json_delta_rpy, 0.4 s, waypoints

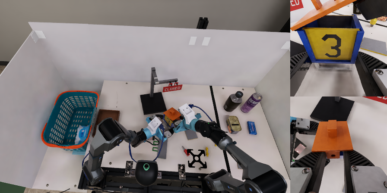R 290 -123 127, 54 38 -75, 59 -81 1, 31. L 304 -71 44, 59 -74 -32, -78 -62 0, 80. Camera -142 44 952, 57 2 -82, 6 -100 1

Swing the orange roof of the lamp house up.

{"right": {"position": {"x": 22.1, "y": 19.6, "z": 40.2}, "rotation": {"roll": -1.8, "pitch": 2.6, "yaw": 0.4}, "grip": 0.33}, "left": {"grip": 0.41}}
